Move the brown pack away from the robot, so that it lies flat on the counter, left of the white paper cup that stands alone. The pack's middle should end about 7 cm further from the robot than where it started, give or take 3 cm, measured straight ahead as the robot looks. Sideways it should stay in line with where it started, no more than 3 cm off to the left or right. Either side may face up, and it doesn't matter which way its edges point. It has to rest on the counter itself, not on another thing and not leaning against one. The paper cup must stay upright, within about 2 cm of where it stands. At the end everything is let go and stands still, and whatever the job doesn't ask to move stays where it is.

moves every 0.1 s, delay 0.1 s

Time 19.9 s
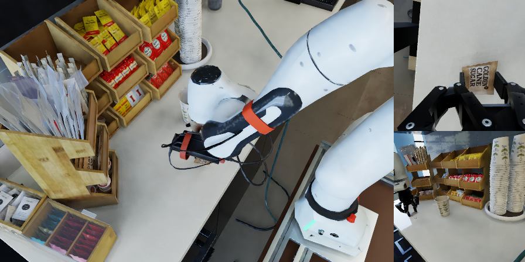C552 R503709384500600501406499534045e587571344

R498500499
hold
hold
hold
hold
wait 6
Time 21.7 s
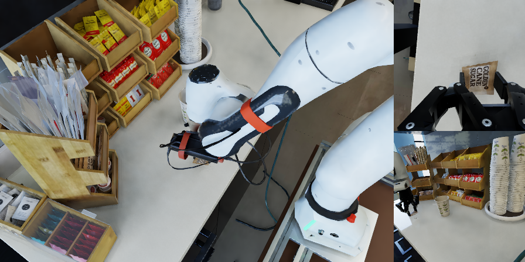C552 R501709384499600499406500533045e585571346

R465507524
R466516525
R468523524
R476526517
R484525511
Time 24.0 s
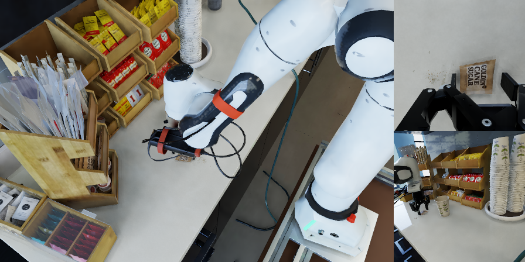C552 R487716393499600498406500534067e571574361

R503453500
R505452499
R506462497
R507472495
R506483494
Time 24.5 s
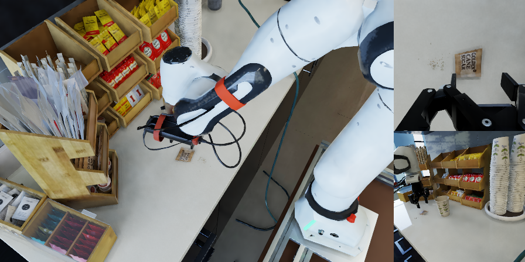C552 R486703394499600499406499535067e577572355

R506490494
R505494494
R505496495
R505496495
R505496495
R505496495
R505496495
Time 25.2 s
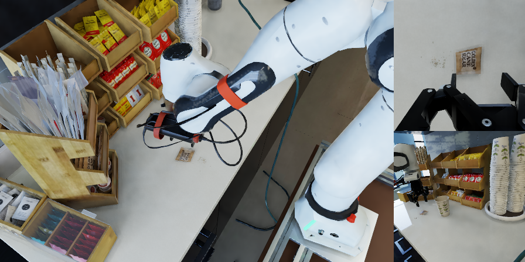C552 R486701394499600499406499535067e578572353

R504495495
R503496496
R503497497
R503499498
R503500498
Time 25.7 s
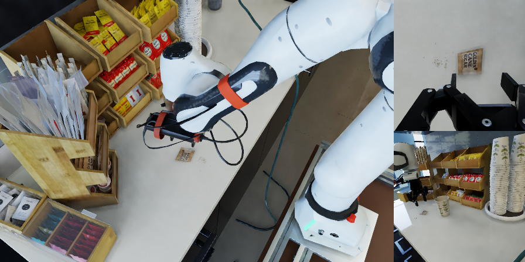C552 R487700393499600499406500534067e579571352

R503501499
R503501499
R502500499
R502500499
hold
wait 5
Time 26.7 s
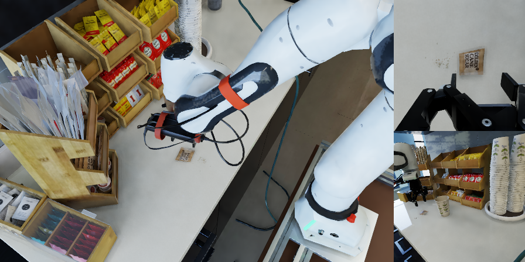C552 R487700393500600499406500534067e580571352

hold
hold
hold
hold
hold
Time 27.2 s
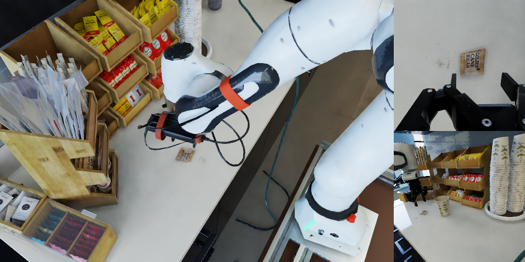C552 R488700392500600499406500534067e580571351

hold
hold
hold
hold
hold
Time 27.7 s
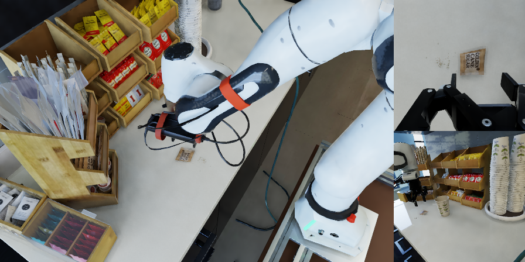C552 R488700392500600499406500534067e580571351

hold
hold
hold
hold
hold
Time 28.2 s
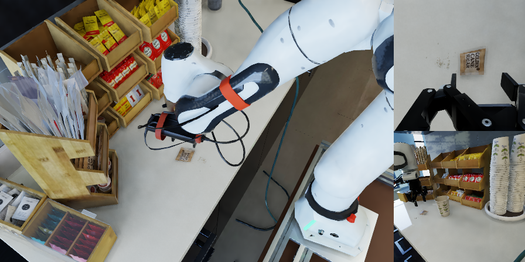C552 R488700392500600499406500534067e580571351

done
